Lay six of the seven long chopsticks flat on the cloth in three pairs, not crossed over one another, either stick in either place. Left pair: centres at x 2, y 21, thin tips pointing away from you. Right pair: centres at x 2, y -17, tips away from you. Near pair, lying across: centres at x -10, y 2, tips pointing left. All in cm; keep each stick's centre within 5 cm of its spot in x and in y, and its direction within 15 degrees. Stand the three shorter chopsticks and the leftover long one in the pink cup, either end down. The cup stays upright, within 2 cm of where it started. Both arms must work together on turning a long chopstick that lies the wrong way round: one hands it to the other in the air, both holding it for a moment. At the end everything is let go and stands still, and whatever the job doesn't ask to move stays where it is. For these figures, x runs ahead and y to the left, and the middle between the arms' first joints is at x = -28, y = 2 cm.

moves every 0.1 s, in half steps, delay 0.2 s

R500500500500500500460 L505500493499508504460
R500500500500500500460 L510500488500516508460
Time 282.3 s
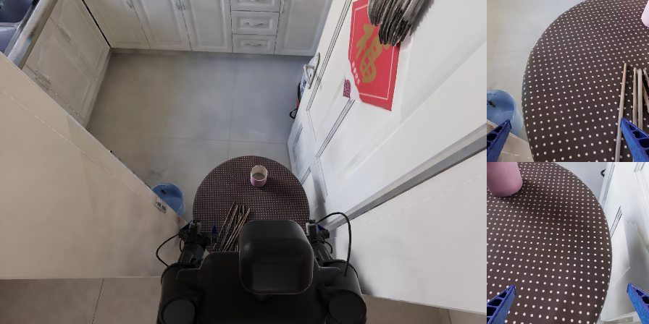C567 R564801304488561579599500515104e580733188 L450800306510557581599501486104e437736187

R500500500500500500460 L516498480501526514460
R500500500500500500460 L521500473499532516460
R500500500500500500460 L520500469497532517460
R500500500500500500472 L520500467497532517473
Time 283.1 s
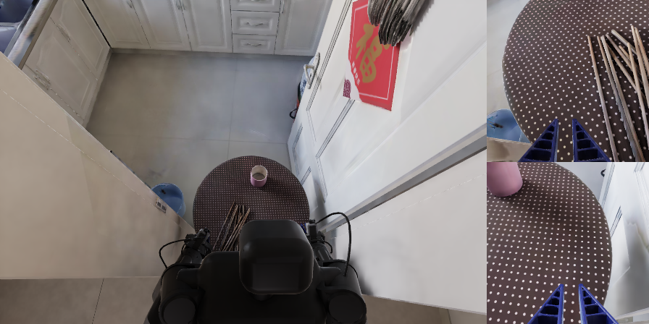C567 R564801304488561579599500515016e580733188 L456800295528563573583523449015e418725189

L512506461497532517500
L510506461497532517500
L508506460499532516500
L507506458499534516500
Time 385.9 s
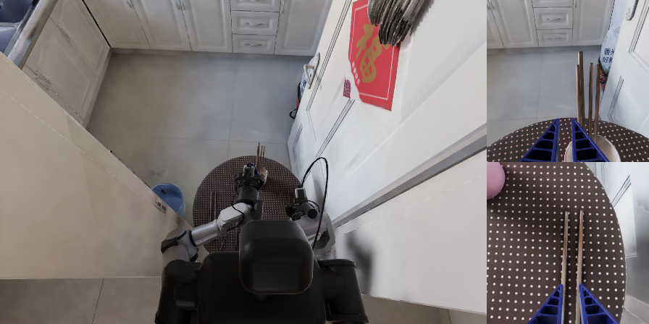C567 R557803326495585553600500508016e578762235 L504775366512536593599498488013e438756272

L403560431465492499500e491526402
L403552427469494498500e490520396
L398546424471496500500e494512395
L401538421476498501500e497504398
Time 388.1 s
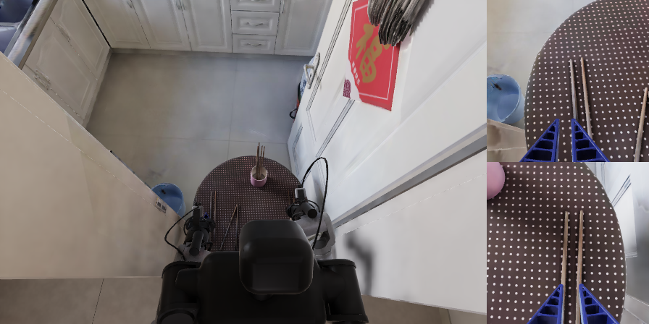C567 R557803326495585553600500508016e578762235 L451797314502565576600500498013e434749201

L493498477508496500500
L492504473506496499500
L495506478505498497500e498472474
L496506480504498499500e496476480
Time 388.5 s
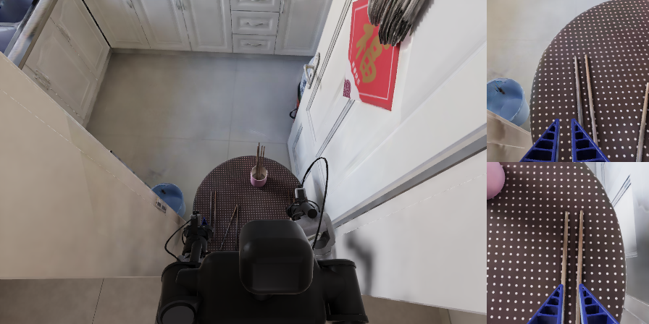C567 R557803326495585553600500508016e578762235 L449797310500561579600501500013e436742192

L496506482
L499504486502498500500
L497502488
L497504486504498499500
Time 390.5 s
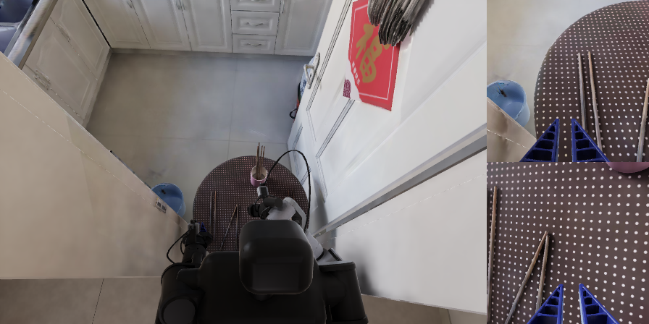C567 R499807319461588526592537512016e571761261 L448797305498557582600500502013e437736186

R439534433472496485500e469470576
R467536442477500480500e470466570
R488536455483504477500e474466559
R506536470487506476500e476468550
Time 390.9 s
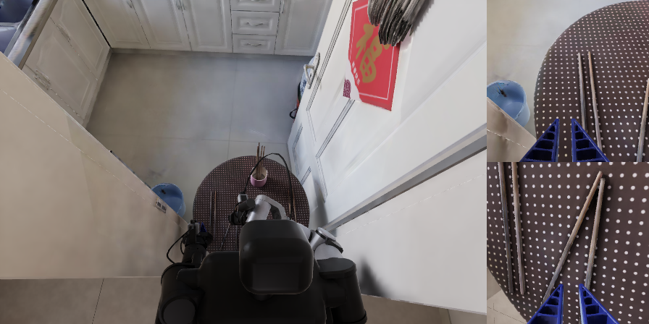C567 R485813304468594507595532505016e565755277 L448797305498557582600500502013e437736186

R515528483492508479500e480472539
R516522490496506482500e485478528
R509514496497504488500e489486517
R503504497e495494507
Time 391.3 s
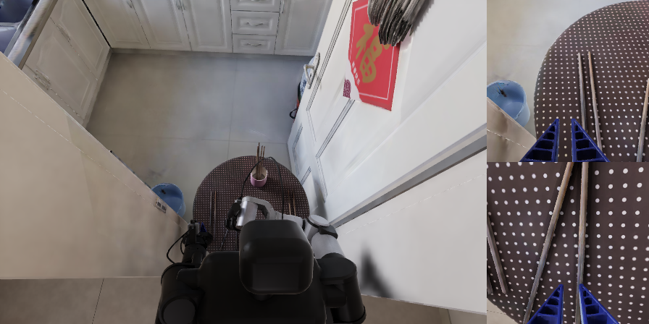C567 R487819300483598501598517498016e561750285 L448797305498557582600500502013e437736186

R500500498
hold
hold
hold
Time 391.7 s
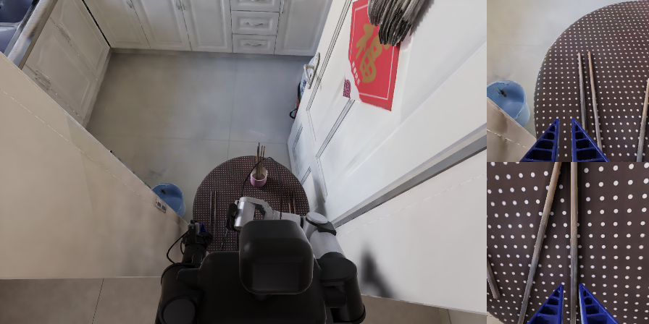C567 R488820300485599501599515496016e560749287 L448797305498557582600500502013e437736186

R500520498500502500500
R498538498500504500500
R500538498
R500528498e502494508
R500518500e503490514
R505512503
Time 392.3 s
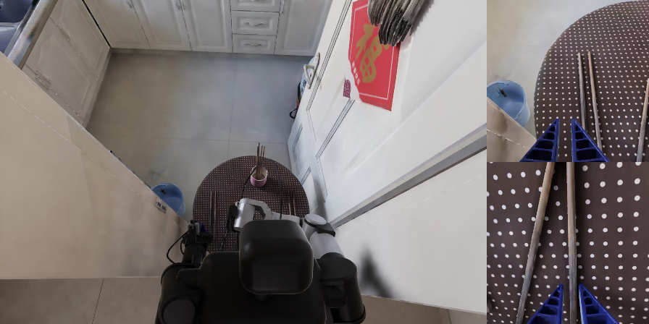C567 R487826299484599500599516495016e560750286 L448797305498557582600500502013e437736186

R502506502500500500484
R502504500500500500484
R502502500500500500494
hold
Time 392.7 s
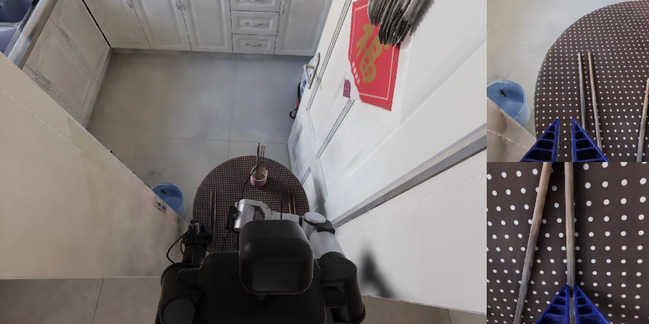C567 R487828300484599501599516495006e560749287 L448797305498557582600500502013e437736186

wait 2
R502496500
R502488500
R500474500
R497462503e507478525
R497452503e506474529
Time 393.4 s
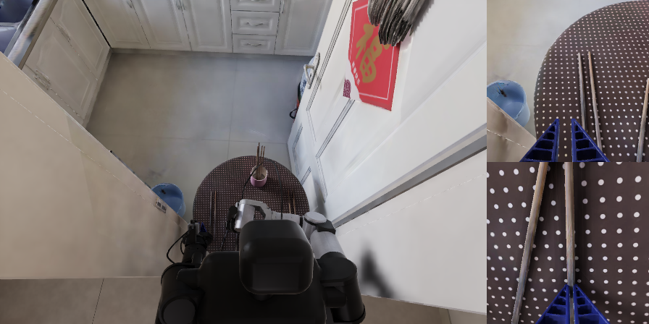C567 R488826299485599501599515495006e560748288 L448797305498557582600500502013e437736186

R499450504
R496470501
R495488503
hold
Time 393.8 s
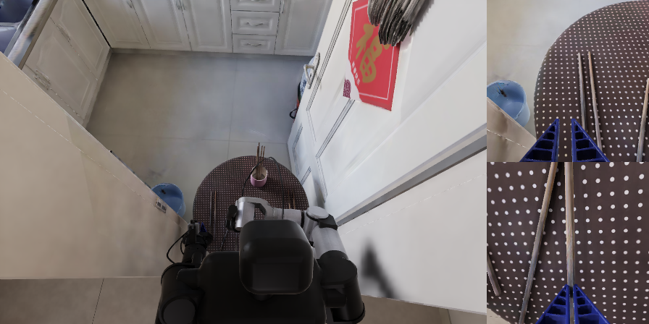C567 R487818300485599501599515495006e561745292 L448797305498557582600500502013e437736186

hold
R502498498500492500496
R507500494500482502496
R514502491498472502496
R516502488498466500496
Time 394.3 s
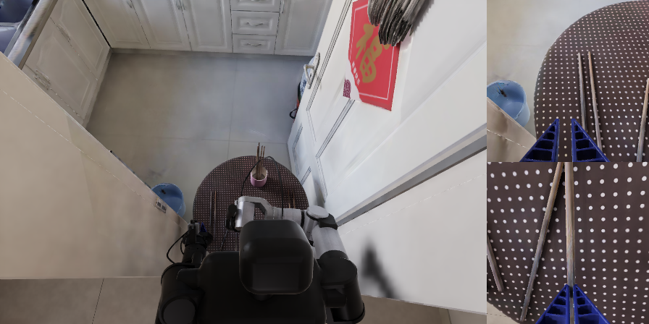C567 R488817299484599500599516501006e562744293 L448797305498557582600500502013e437736186

R516500488500466500496
R516502488500466502496e512480518
R518502488498464502496e512480518
R519502492500464500496
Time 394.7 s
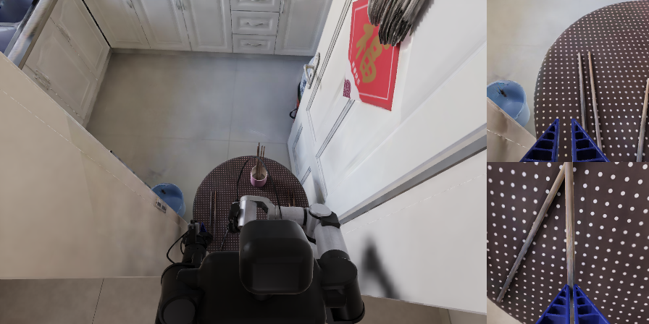C567 R491818296483598494595517526006e564742294 L448797305498557582600500502013e437736186

R516502488498466500496
R518502488498464502496
R518504490500466502496
R518502488498466500496
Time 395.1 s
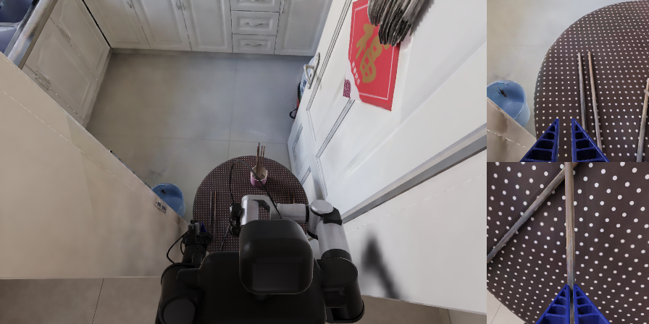C567 R495818294485598489584519550006e566739297 L448797305498557582600500502013e437736186

R516502488498464500496
R519502492500466500496
R520504490498466500496
R520502488498464502496
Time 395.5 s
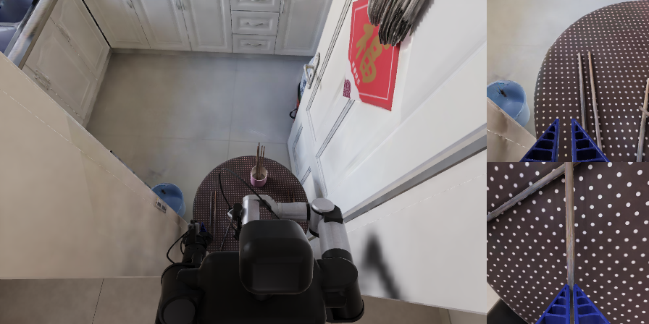C567 R498818291487598485570520568006e567738298 L448797305498557582600500502013e437736186

R520502490500466502496
R518502488500466500496
R518502488498464500496
R518502488498464500496
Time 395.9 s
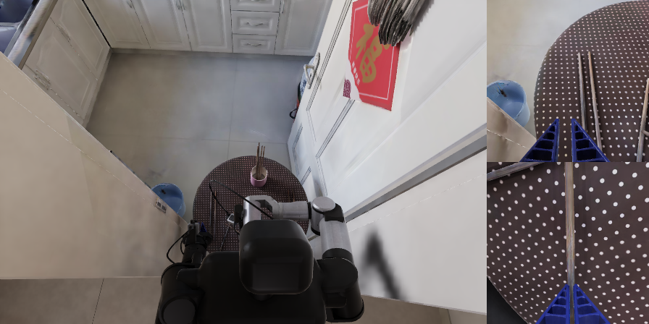C567 R502818289491598481548521585006e568736299 L448797305498557582600500502013e437736186

R518504488498466500496
R518504488498464500496
R520506488500464502496
R520506488500466502496
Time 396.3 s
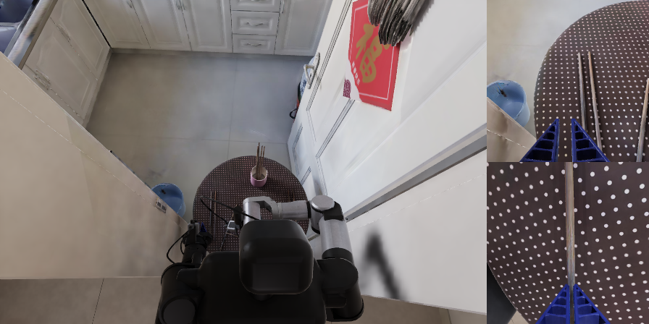C567 R506819286495597477523523594006e567735300 L448797305498557582600500502013e437736186

R516518490498468500496
R513530493498472500496
R509536494500486500496
R506538499
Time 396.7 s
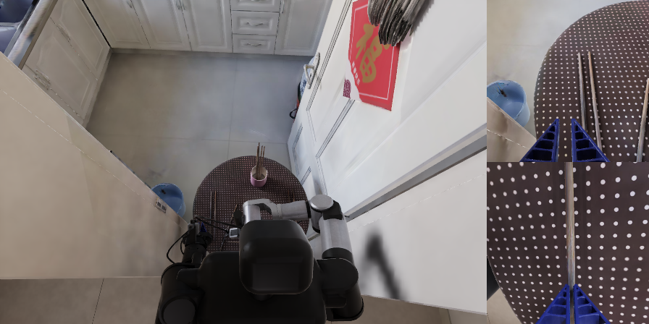C567 R509822284500597476499524597006e567735300 L448797305498557582600500502013e437736186

R502524498500500500514
R500508500500500500508
hold
hold
